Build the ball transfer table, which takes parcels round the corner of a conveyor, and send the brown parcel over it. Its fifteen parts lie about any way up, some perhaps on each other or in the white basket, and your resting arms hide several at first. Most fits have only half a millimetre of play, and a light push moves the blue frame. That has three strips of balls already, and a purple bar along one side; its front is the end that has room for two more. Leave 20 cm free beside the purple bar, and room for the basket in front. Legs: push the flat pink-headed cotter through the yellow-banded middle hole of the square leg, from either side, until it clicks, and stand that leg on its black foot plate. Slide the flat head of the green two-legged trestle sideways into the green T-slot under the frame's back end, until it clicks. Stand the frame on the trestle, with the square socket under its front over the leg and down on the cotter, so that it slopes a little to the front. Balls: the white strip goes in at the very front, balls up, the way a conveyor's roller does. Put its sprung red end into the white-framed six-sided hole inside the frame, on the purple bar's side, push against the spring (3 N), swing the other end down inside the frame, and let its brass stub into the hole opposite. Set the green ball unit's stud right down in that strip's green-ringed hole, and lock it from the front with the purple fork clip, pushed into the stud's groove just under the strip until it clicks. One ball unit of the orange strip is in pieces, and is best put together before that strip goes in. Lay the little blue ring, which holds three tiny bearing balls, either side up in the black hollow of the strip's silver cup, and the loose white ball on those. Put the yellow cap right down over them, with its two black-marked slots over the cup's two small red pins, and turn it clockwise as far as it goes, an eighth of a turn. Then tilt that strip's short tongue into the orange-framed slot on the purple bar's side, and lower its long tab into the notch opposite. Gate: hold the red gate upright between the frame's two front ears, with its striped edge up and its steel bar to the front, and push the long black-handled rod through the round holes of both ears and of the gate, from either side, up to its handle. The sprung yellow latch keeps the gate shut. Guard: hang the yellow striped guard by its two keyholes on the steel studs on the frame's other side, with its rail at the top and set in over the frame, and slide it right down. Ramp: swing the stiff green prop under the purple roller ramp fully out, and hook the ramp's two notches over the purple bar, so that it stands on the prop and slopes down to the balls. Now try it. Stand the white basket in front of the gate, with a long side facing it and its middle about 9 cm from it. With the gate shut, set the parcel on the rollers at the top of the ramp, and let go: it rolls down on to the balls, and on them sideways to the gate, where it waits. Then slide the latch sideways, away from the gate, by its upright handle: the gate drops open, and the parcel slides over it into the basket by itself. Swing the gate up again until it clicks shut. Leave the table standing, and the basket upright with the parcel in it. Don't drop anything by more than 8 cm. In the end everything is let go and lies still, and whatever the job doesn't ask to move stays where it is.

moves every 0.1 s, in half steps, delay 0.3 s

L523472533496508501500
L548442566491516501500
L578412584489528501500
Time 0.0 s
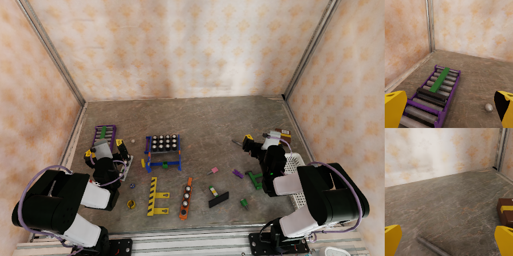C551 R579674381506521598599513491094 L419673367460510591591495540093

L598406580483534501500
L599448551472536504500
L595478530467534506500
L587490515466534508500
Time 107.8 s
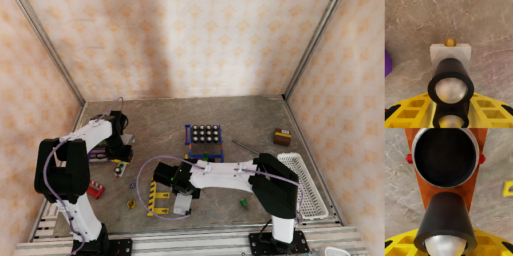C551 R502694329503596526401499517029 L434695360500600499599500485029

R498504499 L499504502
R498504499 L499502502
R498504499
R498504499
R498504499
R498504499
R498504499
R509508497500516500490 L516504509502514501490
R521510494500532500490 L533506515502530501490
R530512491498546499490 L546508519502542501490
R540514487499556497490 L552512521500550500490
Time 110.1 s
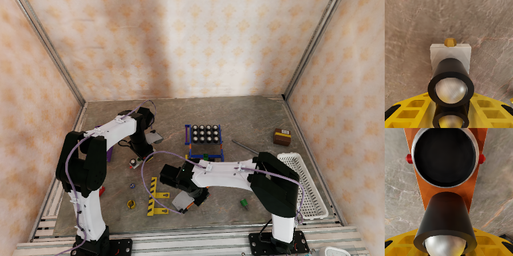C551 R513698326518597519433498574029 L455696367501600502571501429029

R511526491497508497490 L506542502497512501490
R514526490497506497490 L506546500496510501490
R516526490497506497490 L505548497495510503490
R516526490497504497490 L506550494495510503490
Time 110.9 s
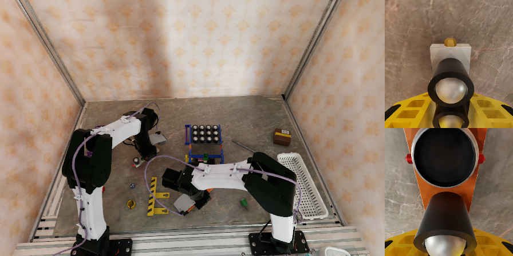C551 R515704325520596517437499578029 L458699369501600503564502423029

L500536487493506502490
L499534489495506503490
L500534487495506503490
L499530489495506503490
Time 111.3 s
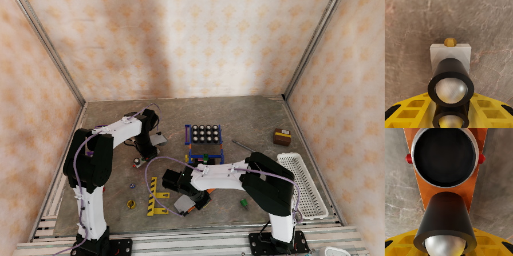C551 R515705325520596517438499579029 L458700369501600503563502422029

L500518494
L500506500
hold
hold
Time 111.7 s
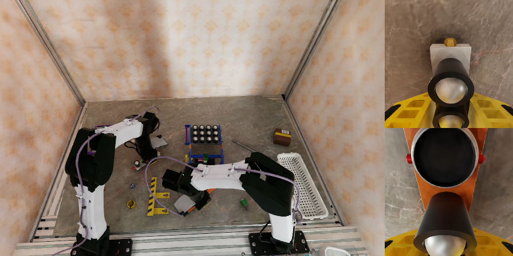C551 R515705325520596517438499579029 L458704368500600500561500421029

R502506501 L501506498
R502512501 L499512497
R500514500 L501512498
R500510500 L500510500
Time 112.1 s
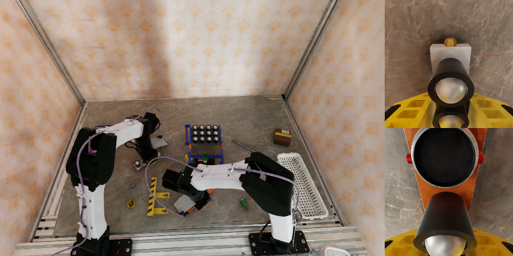C551 R515705325521596517438499579029 L458705368500600501561500420029

R498506499 L500506500
L498504499
hold
hold
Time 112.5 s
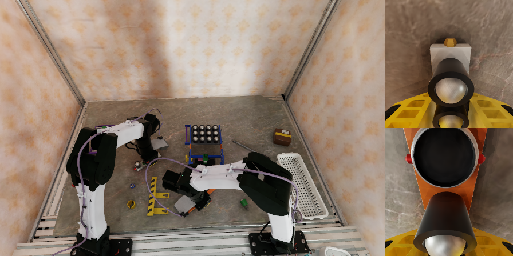C551 R515706325521596517438500579029 L458706368500600501560500420029

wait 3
R500500500499500502517 L498502499498498499517
R500500500499500502517 L498500499498498499517
R497488497499498502516 L498488499498498499516
R491476495 L498476499
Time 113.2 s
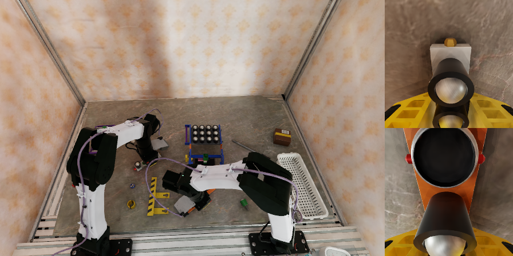C551 R515706325521596517438500579029 L458706368500600501560500420029

R488454492 L498456499
R486432491 L498436499
R480406490 L499412502
R477390486 L497398501
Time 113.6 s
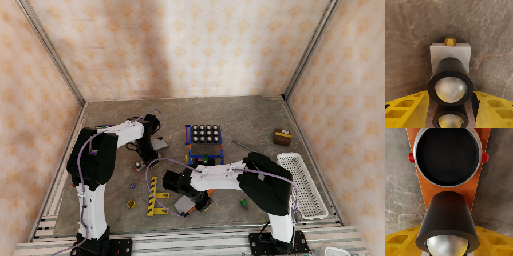C551 R516706325522596516438500579045 L458706367500600500560500420045

R468374496503510509535 L476386482506490495500
R462366509505520512535 L455380465510482495500
R461378517505528516518 L435392448511474493500
R467396517505530516500 L425418438509468492500
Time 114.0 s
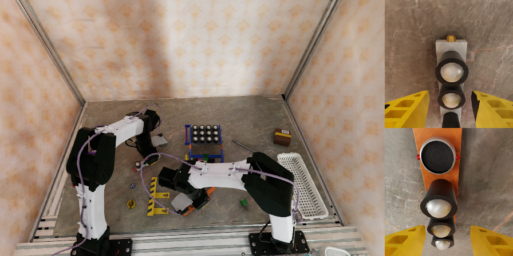C551 R511696325520596517439499579061 L458698368500600499560500420045

R481420513505532512500 L430444436505468491500
R481434515503532511500 L436454438503470490500
R479444519503532511500 L439450441506470489500
R476454522502534513500 L439446441508470488500
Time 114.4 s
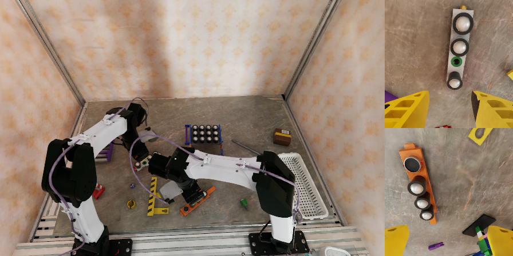C551 R503682328512597520448489585079 L449686363502600507569504428045

R478464524502534513500 L439444441510470488500
R475466526501534515500 L440446439510470488500
R473466527503534516500 L444450440510472488500
R470468528503534518500 L444452438508472488500
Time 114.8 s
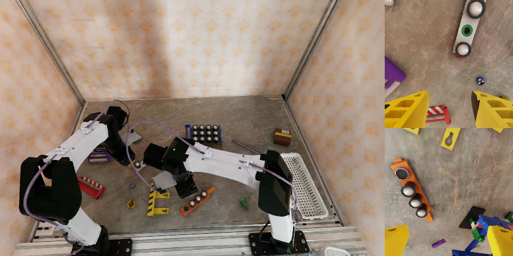C551 R498674331507597522462482591079 L437680355503599510579504439045

R470470528503534518500 L446452439508474488500
R470472528503534518500 L448452439508476488500
R469476530503534518500 L449452437510478488500
R469478530502534520500 L449454437511478487500
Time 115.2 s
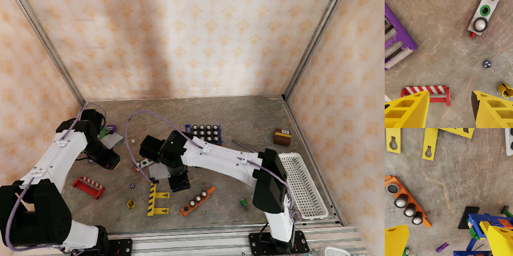C551 R492670336501597523480477595079 L424673347504598517590504456045

R471480533502534520500 L450454438511480487500
R463482538503538524500 L477468455507490490500
R454482546505542529500 L500478473505500491500
R446486550504546533500 L516482488504506493500
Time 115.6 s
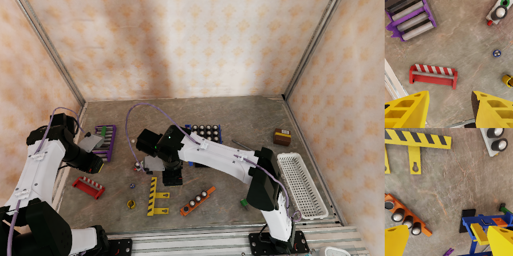C551 R488669340497597525496475597079 L412667338504597523596503472045

R443490555505548537500 L515484492506506495500
R437492560506548540500 L514484494506504495500
R434494561506548542500 L513484494506504495500
R431498564505548544500 L510484495505502497500
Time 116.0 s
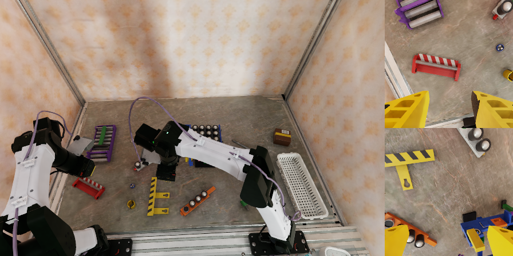C551 R483669345494596527518475595079 L410666336505597523597501474045

R431502566505548544500 L508488496
R430510568505548544500 L504492499
R429516570506548546500 L499496502
R432524569506548546500 L497496503
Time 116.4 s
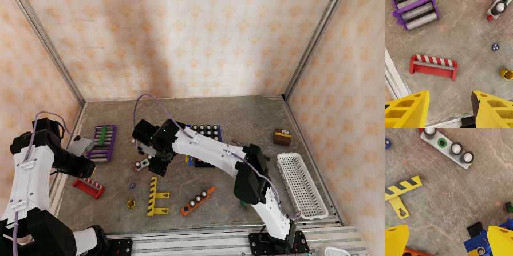C551 R477673352487595529542478588079 L412665335507597524596500472045

R437528566505544544500 L497498503
R449528553503536537500 L497498503
R461534544503528530500 L499498504
R468530536502522526500 L499496504
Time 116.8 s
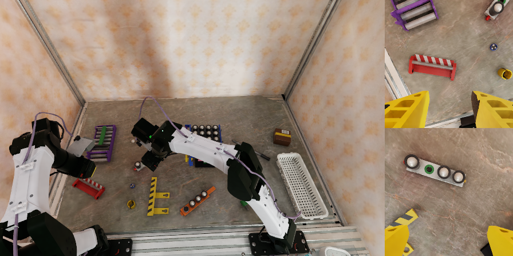C551 R470678360479592534563486576079 L412664335507597525596500472045

R470524535505520523500 L497498503
R471518533506516521500 L497498503
R476516530505514518500
R478514529503512516500
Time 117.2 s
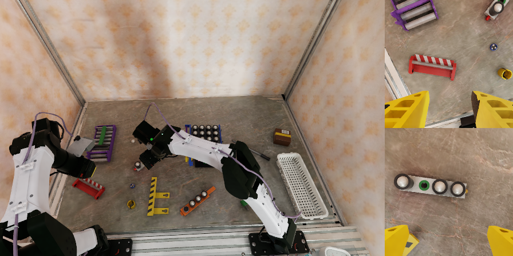C551 R468685363476590536573492568079 L412664335507597525596500472045

R481514527503510516500
R481514526503510516500
R482514524504510514500
R480508523504508514500
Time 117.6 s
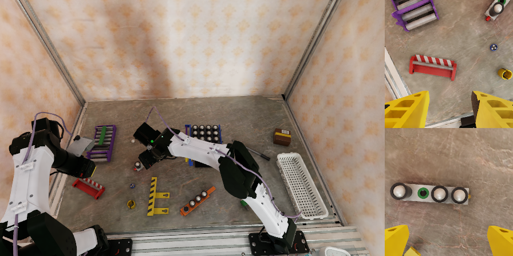C551 R467688365474589537576495565079 L412664335507597525596500472045

R480502523505506512500
R485500520505504510500
R486500519504504508500
R488498519504504508500
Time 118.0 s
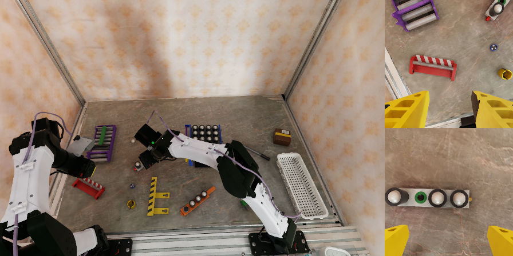C551 R466690366473588538578497562079 L412664335507597525596500472045

R488498517504504508500
R488494517504502508500
R488490513504502508500
R491490508503500505500
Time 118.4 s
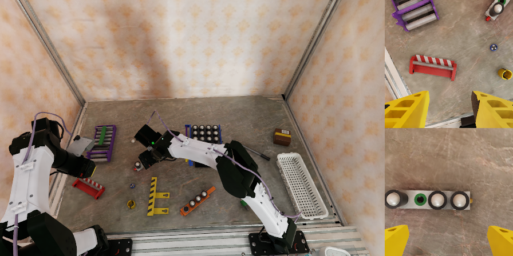C551 R466691367472588538579498561079 L412664335507597525596500472045

R492492504
R496494501
R496494501
R496494501
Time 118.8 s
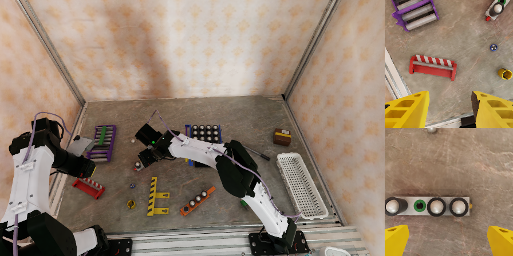C551 R465691368470587539579499561079 L412664335507597525596500472045

R497494501
R498496499
hold
hold
R494508505
